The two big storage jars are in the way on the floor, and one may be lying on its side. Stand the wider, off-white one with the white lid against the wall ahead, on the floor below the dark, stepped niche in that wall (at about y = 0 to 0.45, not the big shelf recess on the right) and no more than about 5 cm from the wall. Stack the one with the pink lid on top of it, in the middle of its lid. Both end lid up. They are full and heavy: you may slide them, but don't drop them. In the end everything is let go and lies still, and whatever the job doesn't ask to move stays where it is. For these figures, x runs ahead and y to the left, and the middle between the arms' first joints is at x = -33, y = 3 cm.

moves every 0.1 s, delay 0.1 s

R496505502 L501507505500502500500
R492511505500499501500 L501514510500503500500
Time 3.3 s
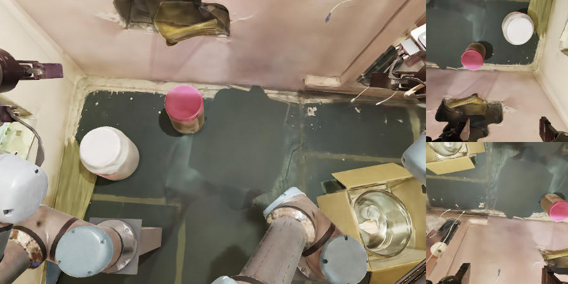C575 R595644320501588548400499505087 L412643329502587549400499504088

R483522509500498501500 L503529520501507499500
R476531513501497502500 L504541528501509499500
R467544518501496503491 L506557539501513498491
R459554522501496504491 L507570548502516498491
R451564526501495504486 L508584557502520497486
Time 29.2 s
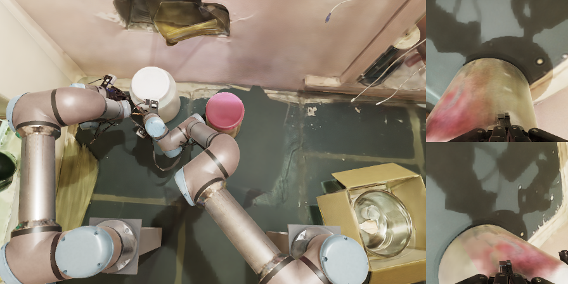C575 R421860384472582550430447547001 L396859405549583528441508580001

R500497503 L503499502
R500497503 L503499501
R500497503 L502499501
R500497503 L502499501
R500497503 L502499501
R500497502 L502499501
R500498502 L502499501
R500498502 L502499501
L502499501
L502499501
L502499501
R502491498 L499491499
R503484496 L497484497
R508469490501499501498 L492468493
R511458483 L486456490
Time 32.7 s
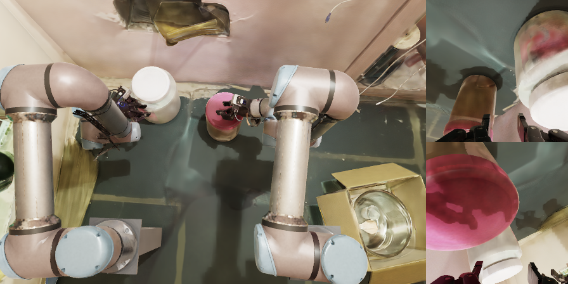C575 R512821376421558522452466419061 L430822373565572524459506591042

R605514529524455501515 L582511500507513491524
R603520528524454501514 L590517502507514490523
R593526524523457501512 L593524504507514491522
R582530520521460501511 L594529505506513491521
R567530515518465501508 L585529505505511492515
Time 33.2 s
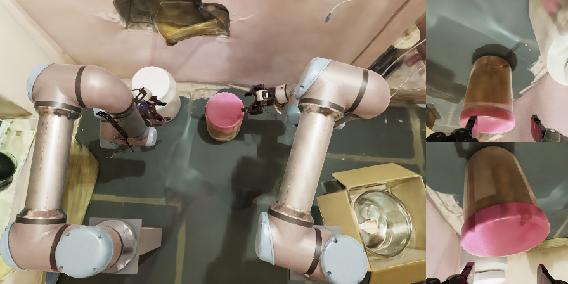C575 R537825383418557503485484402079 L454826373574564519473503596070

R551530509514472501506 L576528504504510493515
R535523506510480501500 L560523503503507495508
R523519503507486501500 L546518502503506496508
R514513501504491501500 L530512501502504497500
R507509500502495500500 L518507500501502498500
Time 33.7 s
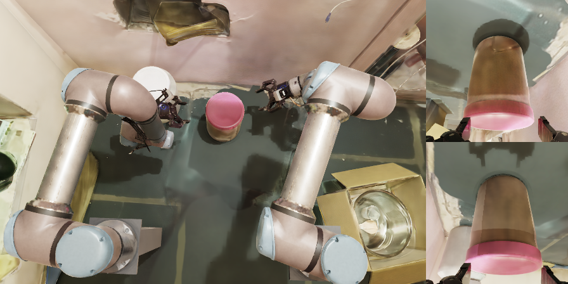C575 R552833387419557489513499401086 L476833374580558514482501598086

R503506499 L510504500
R501504499 L505502500
R500503498 L502501500
R499503498
R499503498
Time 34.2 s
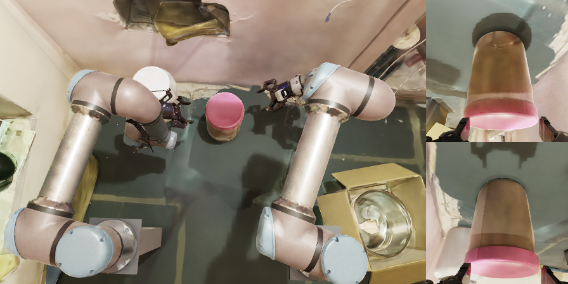C575 R554834387419558487516500401086 L479834374581557514483500599087

R499502498
hold
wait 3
R495506499 L505507501
R491513499 L509514501
R482526498 L519527503
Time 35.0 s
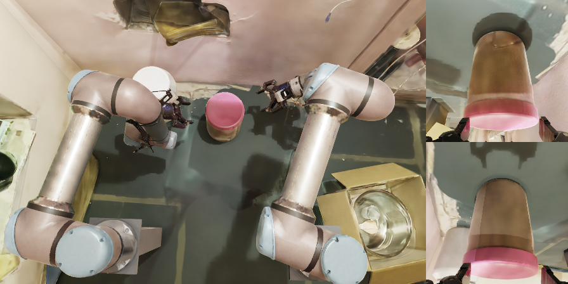C575 R554835386419558487516500401086 L479835374581557513483500599087

R474537497 L526538505
R467548496 L533549507
R462555494 L538556508
R461551494 L540552508
R461544493 L539545508
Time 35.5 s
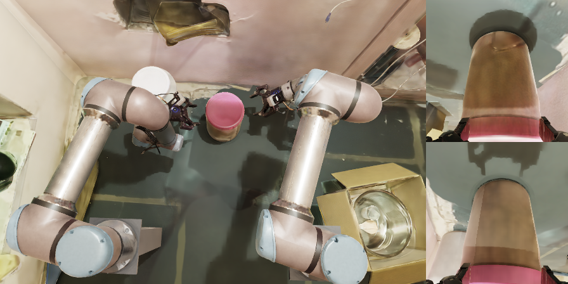C575 R546847385419558487516500401086 L487846375581557513483500599087

R467530494 L534531506
R472519496 L528520505
R479510497 L521511504
R484505498 L516506503
R488502499 L512503502
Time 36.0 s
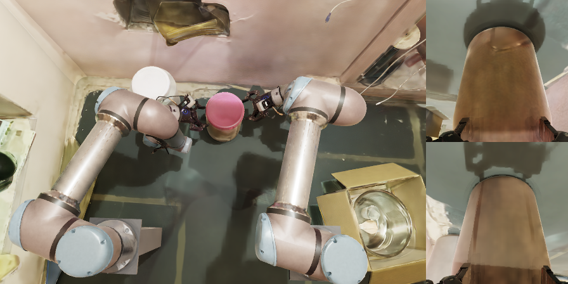C575 R536856383419558487516500401086 L497856377581557513483500599087

R490501499 L510502502
R492500499 L507501501
R495500499 L504501501
R497500500 L503500500
L502500500
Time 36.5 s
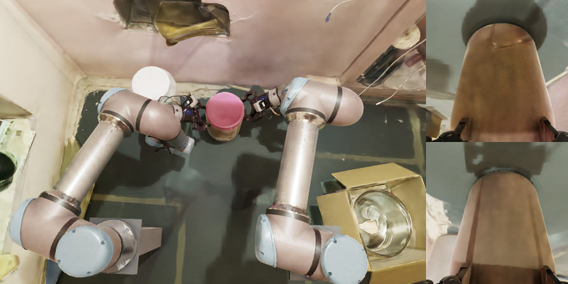C575 R534856383419558487516500401086 L499856378581557514483500599087

L502500500
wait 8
R498496500 L502496500
R498492500 L502493500
R498488500 L502488500
R498483500 L502484501
R499477502 L502477502
R499473502 L502472502
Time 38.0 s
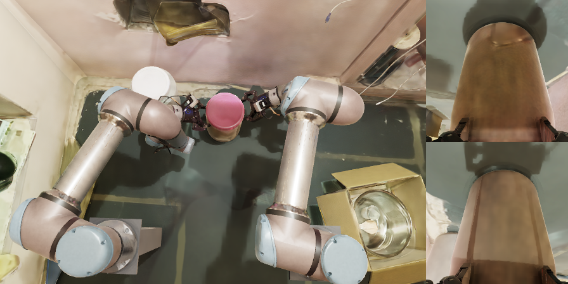C575 R534854383419558487516500401086 L499855377581558513483501599087

R499467502 L502467502
R500462504 L502461504
R499465503 L502464504
R499469503 L502468503
R499477503 L502476503
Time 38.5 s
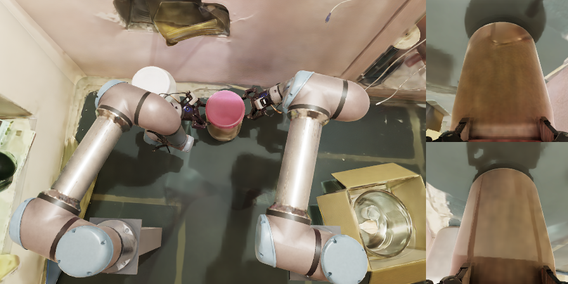C575 R533847383419558486516500401086 L499847377581558513483501599087

R499484503 L502483503
R499490503 L502489503
R499493503 L502492503
R499495503 L502494503
R499497502 L502496503
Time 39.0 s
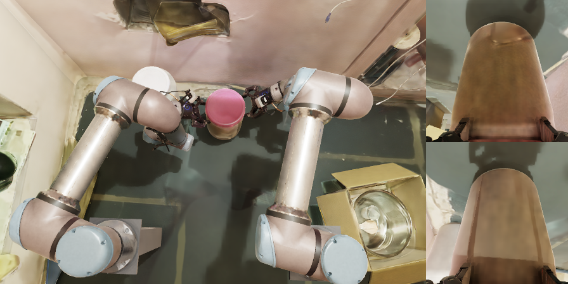C575 R533842383419558487516500401086 L499842377581558513483501599087

L502498502
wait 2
R499502499
R499502499
R499502499
R499502499
R499502499
R499502499
R496495498 L498494500500501500500
R493488497500501501500 L495487499500502500500
R487475494500503501500 L489475499500504500500
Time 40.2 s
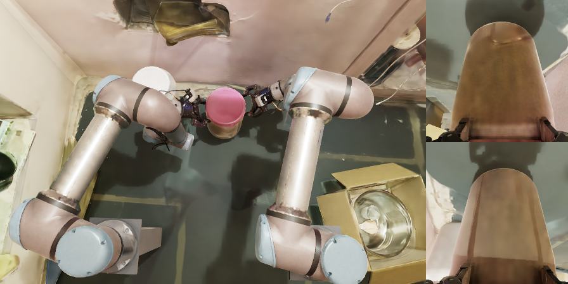C575 R534840383420558487516500401086 L500841378581557513483500599087

R482465492500505501500 L484464499500505500500
R477452490500506500500 L478451498500507500500
R473442488500507500500 L474441498500508500500
R500500500500500500500 L500500500500500500500
R500500500500500500500 L500500500
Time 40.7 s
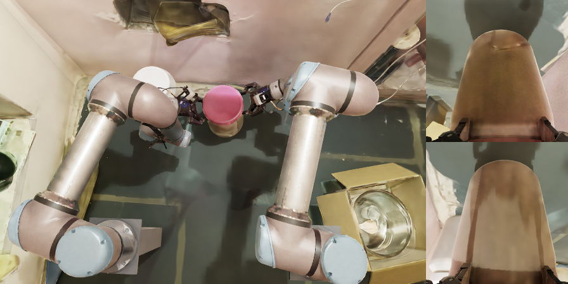C575 R531831382419558490512500401087 L497836378581558512485500599088

R501501500 L499498500
R502504500 L501502500
R502504500 L501504500
R502504501 L501504501
R502504501 L501504500
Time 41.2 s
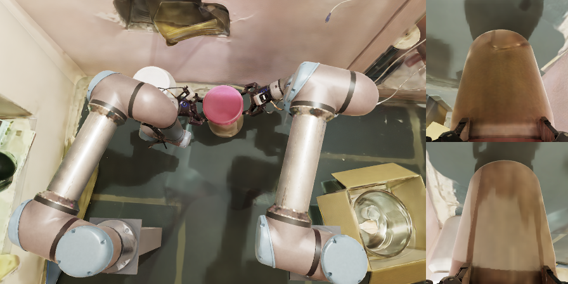C575 R531832382419558490513500401086 L497836378581558512486500599087

R501504500 L500505499
R501505499 L500505498
R501505499 L500505498
R501505499 L500505498
R501504499 L500505498
R501504499 L500505498
R501504499 L500505498
R501504499 L500505498
R501504499 L500504498
R501509499 L500507498
R501514499 L500509498
R501519499499499501500 L499511498
R501523499 L499513498
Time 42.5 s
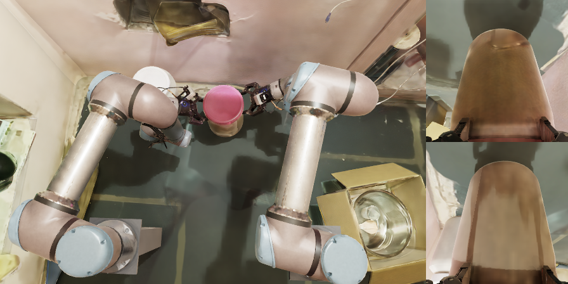C575 R531833383419558490512501401086 L497836378581557512486500599087

R501525499 L499515498
R500527498 L499517498
R500529498 L499521498
R500531498 L499526498
R500532498 L500529498
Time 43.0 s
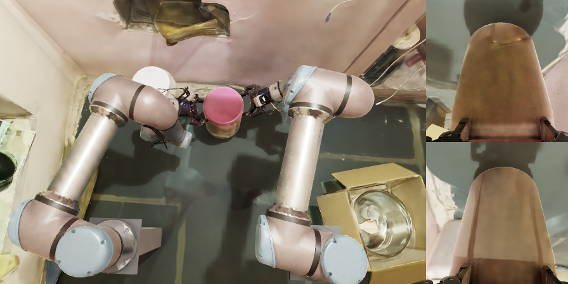C575 R531839383419557489513500401086 L497840378581557512486500599087

R500534498 L500532498
R500533498 L500532498
R500532498 L500532498
R501529498 L499528498
R501525498 L499525498
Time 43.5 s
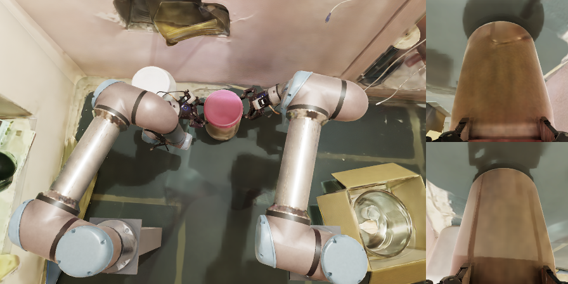C575 R531847383419557489513500401086 L497848378581557512486500599087

R501522498 L499521497
R501520498 L499519497
R501518498 L498518497
R502517499 L498517497
R503515499 L497516497
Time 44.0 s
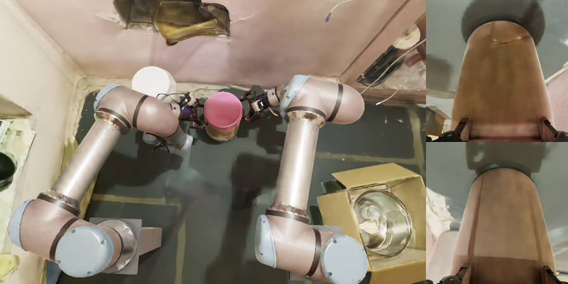C575 R531853383419557489513500401086 L497853378581557512486500599087

R504514499 L495515497
R508512499 L492512496
R511510499 L488512495
R518510500 L481508494
R523511501 L476505493
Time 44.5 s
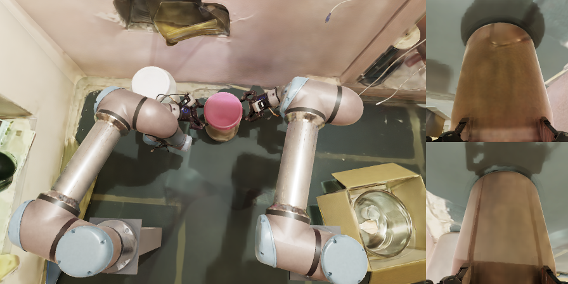C575 R533855383419557489513500401086 L496855378581557512486499599087

R528517502500499499494 L467501491
R531522503500498499494 L460496490
R526530504500497497477 L457490490
R520536504500495496477 L455486488
R513542505501494495464 L455483488
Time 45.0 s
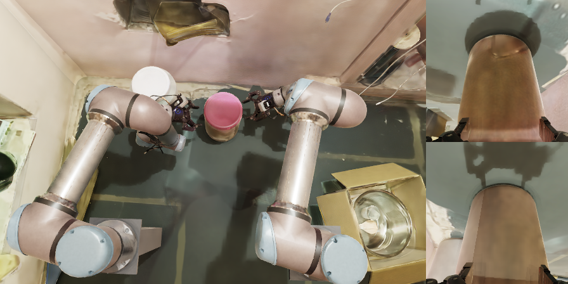C575 R540859385419558488515500401081 L487853376581557512486499599087

R508545505501493495465 L455481487
R505547505501493494460 L456480487
R502548504501492494464 L456480487
R501548504501492494460 L457480487
R500548503501492494464 L458480487
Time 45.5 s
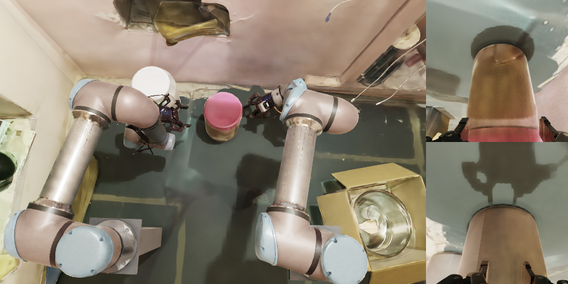C575 R542871388424562484522501402039 L474846374581557512486499599087

R500542502501493495469 L463484488
R500537501500494496474 L469487490
R500527499500496497488 L478492492
R501519498500498498492 L486497494
R501512497 L492500496
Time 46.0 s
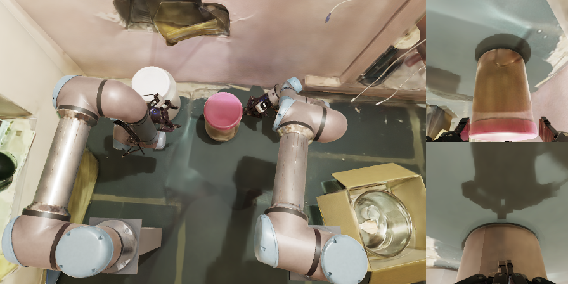C575 R542881389428566479528500404002 L464841371581557512486499599087

R501509496 L495503497
R501507496 L497504497
R500506496 L498504497
R500505497 L498504498
R500504497 L499504498
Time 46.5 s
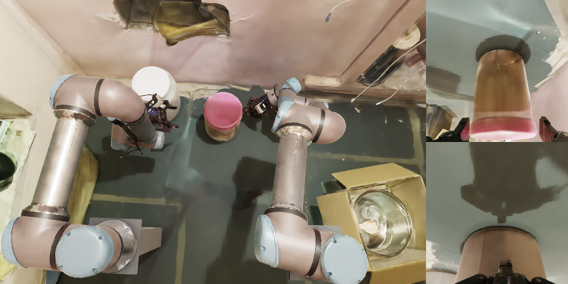C575 R542883389428567479529500404002 L463840371581557512486499599087

R500502498 L499504498
R500501499 L500503498
hold
hold
hold
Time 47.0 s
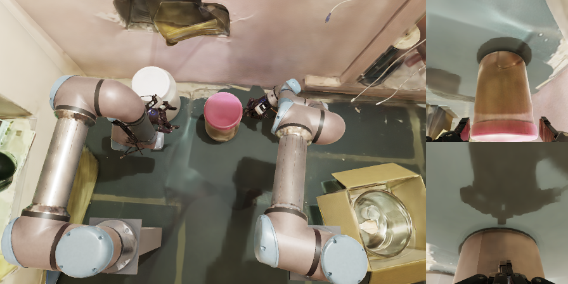C575 R542884388429567479529500404002 L462841370581558511486500599087

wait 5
R496499502
R492499502
R489498502
R487497501
R487496500 L499499501
R487495498 L498500500
R487495498 L496500499
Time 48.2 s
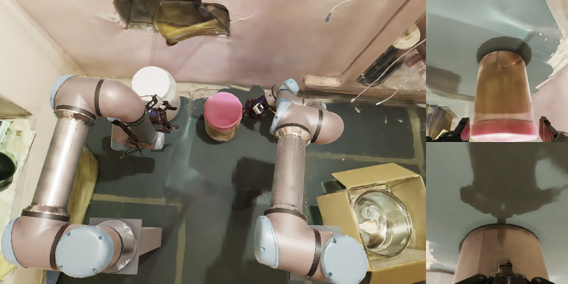C575 R539883388428567479528500404002 L462841370581557512486500599087

R487494497 L494500497499501500500
R487494497 L492500496
R487494496 L491500495
R484495495 L489500494
R483495495 L487499494500501500500
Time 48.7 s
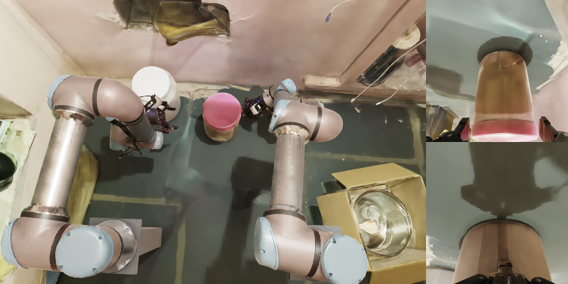C575 R536882387429567479528500404002 L461841370581558511486501599087

R480496494 L484499493
R477496493 L482499492500502500500
R474497492 L480499491
R471497491 L478499489500503500500
R468497490 L475499488
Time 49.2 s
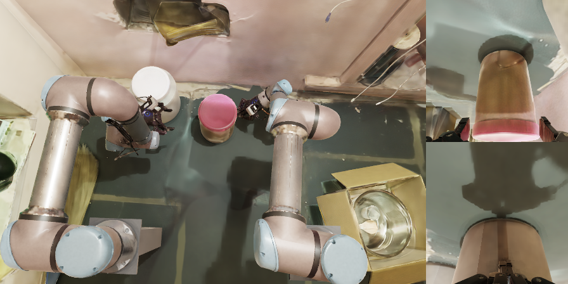C575 R530881386429567479528500404002 L456841368581558510488501599087

R465497489 L473499487500503500500
R462497488 L470499487500503500500
R459497487 L468499486500503499500
R457497486 L467499486500503499500
R456496485 L465499486500503499500
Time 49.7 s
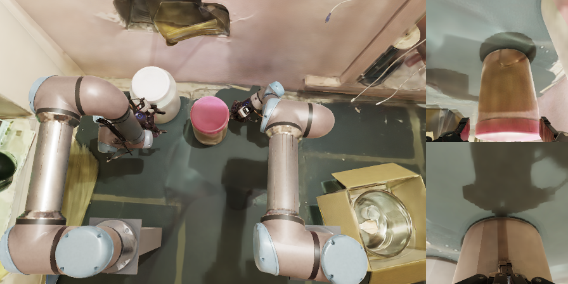C575 R520880383429567479528500404002 L448840364581558507491501600087

R455496485 L465498486500503500500
R454496485 L464498487500504500500
R454496485 L464498487500504500500
R454497485 L464498488500504500500
R454497485 L464499489500503500500
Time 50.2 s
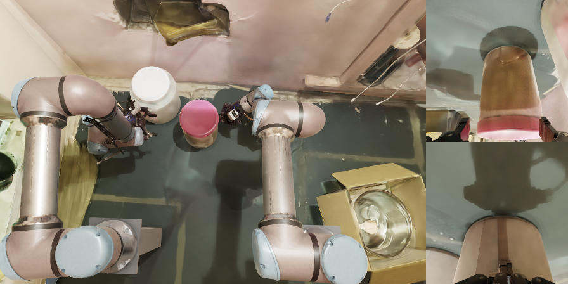C575 R507879379429567479528500404002 L437840361582558504494501600087

R454497485 L464499490500503500500
R454496484 L464499491500503500500
R454496484 L464499491500503500500
R454496484 L464499493500504500500
R454496484 L463499494500504500500
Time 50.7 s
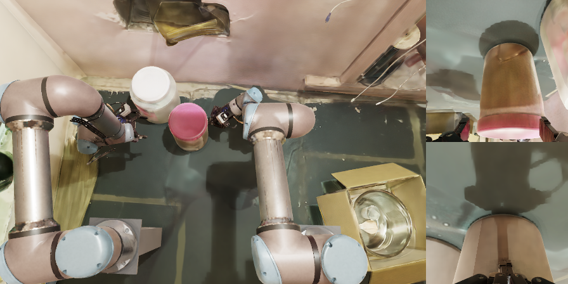C575 R495878375429567479528500404002 L427840358582558501498501600087

R454497485 L463499495500504500500
R454497484 L463499496500503500500
R454498484 L464499497500503500500
R454498483 L464499498500503500500
R455499483 L464498499500503499500
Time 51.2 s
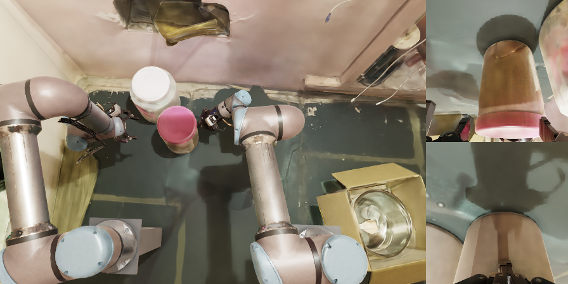C575 R480876371429567479528500404002 L415839357582558498502501600087

R456498483 L465498499500503499500
R458499483 L466498500500503500500
R459498484 L468499500500503500500
R462499485 L470499501500503500500
R464499486 L472499501
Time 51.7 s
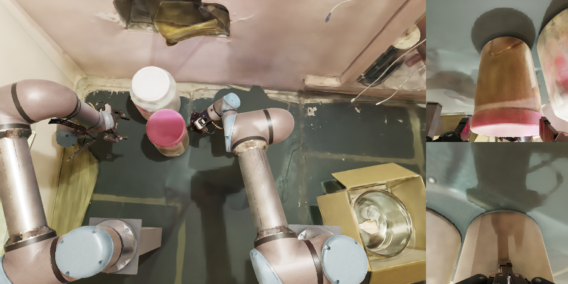C575 R468875367429567479528500404002 L405839357582558495505501600087

R467499487 L474499501500503500500
R470499488 L476499502
R473499489 L478499502
R475499489 L480499502501502500500
R500500500 L500500500500500500500
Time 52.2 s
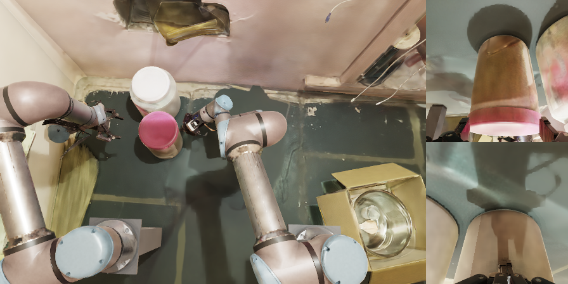C575 R460875365429567479528500404002 L398838357582558493507501600087

R500500500 L500500500
R503501500 L503500500
R505501500 L503500500
R504501501
R502501500
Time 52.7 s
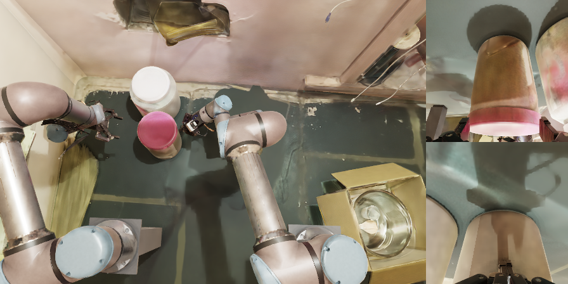C575 R459875364429567479529500404002 L397838357581558493507502600087

hold
hold
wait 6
R503495498500503501540 L503507500
R506489496500506502540 L507514500
R509481493499510503540 L512524501
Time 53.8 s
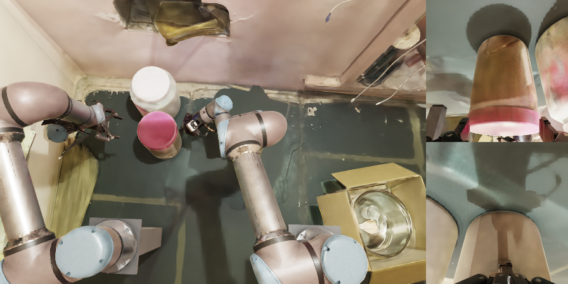C575 R460875364428567479528500404002 L397839357582558493507501600087

R511472492499513505540 L517531501500499500500
R509467488499516506540 L521535501
R506463485499518507540 L525537501501498500500
R502460483499519507540 L527536501
R498459481499519507540 L528534501
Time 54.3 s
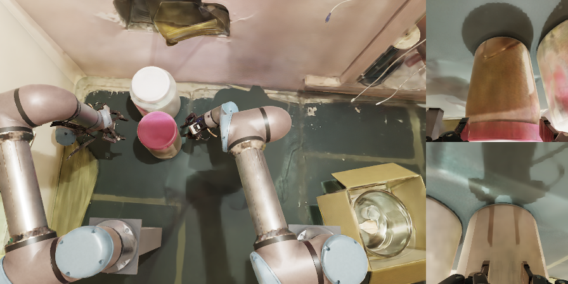C575 R463867361423563489514500401048 L403847358582558494506501600087

R496463483499517506534 L525528501
R495468485499515506519 L522523500500499500500
R496477489499510504507 L515516500
R496485493500506503505 L509511499
R498491496500503502500 L505506499
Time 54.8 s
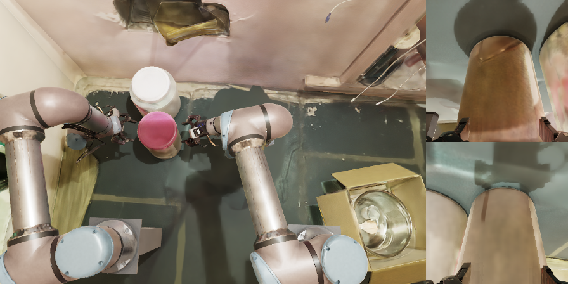C575 R462858357419559501498500400086 L409854358582558495505500600087

R498495498 L503504499
R498497499 L501502499
R499498500
hold
hold
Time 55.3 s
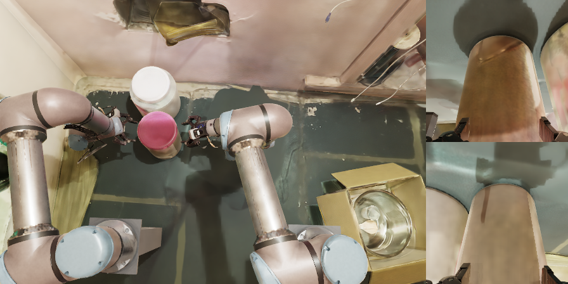C575 R462856356418557504496500400087 L410856358582558496505501600087

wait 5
R493500500 L507500500
R486500500 L514501500
R480500500 L519501500501499499500
R478501500 L523501500
R481503498 L520501500
R484503498 L517501499
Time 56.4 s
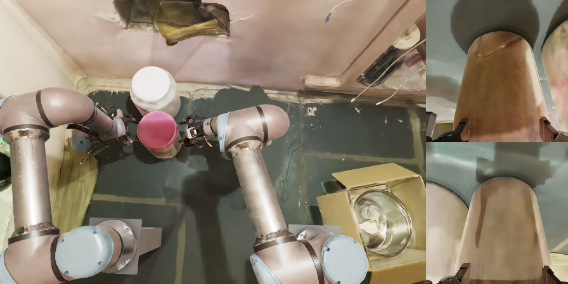C575 R457855357418557504496500400087 L414856358582557496504500600087

R488503498 L514500499
R490503498 L511500499
R494503498 L508500499
R496502498 L505500500
R498502499 L503500500
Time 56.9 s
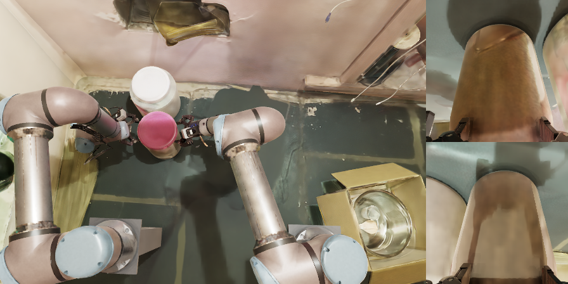C575 R453856357418557504496500400087 L418856358582557497504500600087

R499502499 L502500500
R500502498
R500502498
R500502498
R500502498
R500502498
R500502498
R500502498
R500502498
R500502498
R500499498 L501497499
R501496498 L501495499
R501493498 L501491499
R501489500 L500488501
R500486501 L500484502
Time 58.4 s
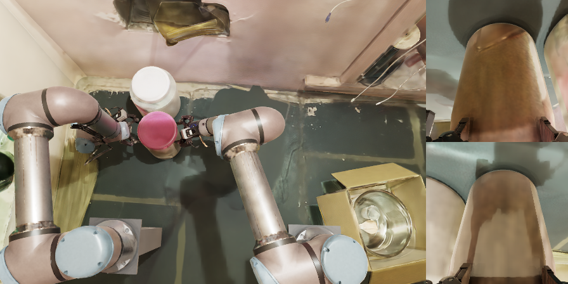C575 R453855356418557503496500400087 L418856357582557497504500600087

R500484501 L500483502
R500480501 L500478501
R500474502 L500474501
R500472502 L500472502
R500471502 L500471502
